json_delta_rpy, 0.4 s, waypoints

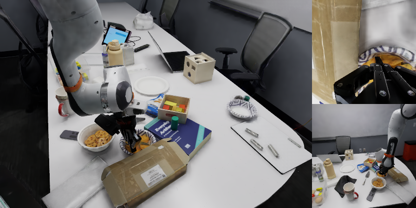R 486 27 29, -7 -26 -96, 24 93 -27, 1. Camera 100 -355 655, 65 47 -59, 60 -80 3

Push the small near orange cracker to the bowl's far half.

{"arm": {"position": {"x": 1.1, "y": 0.2, "z": -2.1}, "rotation": {"roll": -0.7, "pitch": 0.1, "yaw": -0.6}}}
